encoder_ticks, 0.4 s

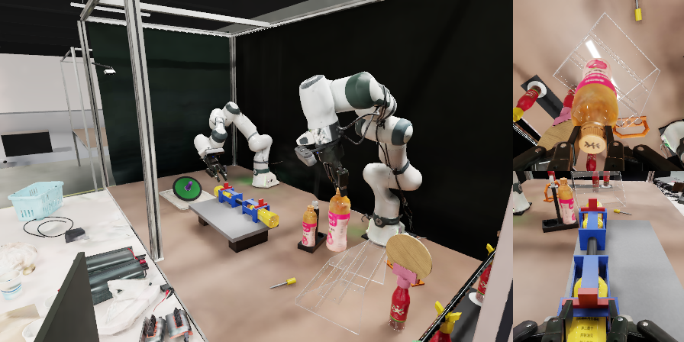R joints -64 48 84 -132 10 151 -91, 512 -219 231, -3 80 -59, 100 4 1, 41. L joints 18 26 -15 -57 18 67 37, 574 682 443, -30 15 -94, -46 -89 1, 30. Camera 1284 1222 755, -56 -78 -28, -82 58 0
1324,2596,3002,548,2165,3768,1017,41,2256,2339,1873,1394,2254,2805,2465,30

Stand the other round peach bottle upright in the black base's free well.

1226,2573,3070,551,2161,3681,1034,41,2274,2207,1873,1220,2210,2850,2412,0
